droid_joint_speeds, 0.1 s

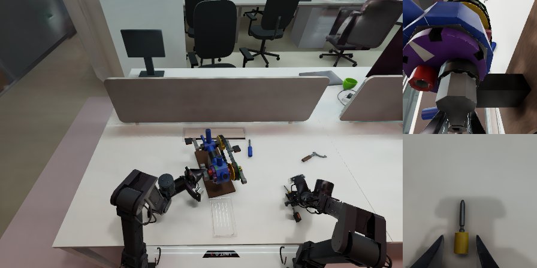R joints -24 79 27 -6 -26 -37, 288 -356 12, 58 21 -78, 32 -95 -1, 33. L joints -21 107 27 81 36 90, 348 54 126, 54 -84 -4, -5 2 -100, 17. Camera -120 72 890, 67 0 -74, -1 -100 0

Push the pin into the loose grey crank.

[0.03, 0.02, 0.03, -0.09, -0.01, 0.03, 1.00, 0.00, 0.00, 0.00, 0.00, 0.00, 0.00, 1.00]
